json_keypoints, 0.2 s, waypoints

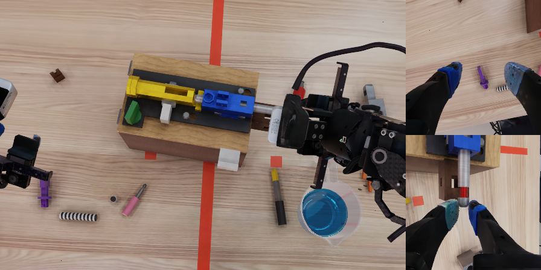R 333 -115 149, 44 45 -78, 89 -11 44, 11. L 269 261 181, 47 -9 -88, -26 -96 -4, 46. Camera 128 1 819, 24 1 -97, 6 -100 0
{"right": {"points": [280.7, -168.9, 242.6, 319.4, -113.2, 142.3, 347.2, -116.6, 156.1]}, "left": {"points": [212.7, 272.1, 285.8, 260.8, 229.3, 179.2, 278.1, 293.1, 182.0]}}

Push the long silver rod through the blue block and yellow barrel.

{"right": {"points": [286.4, -159.5, 245.0, 327.5, -103.7, 146.5, 345.6, -105.9, 154.8]}, "left": {"points": [212.7, 272.2, 285.8, 260.7, 229.0, 179.3, 278.3, 293.5, 182.1]}}
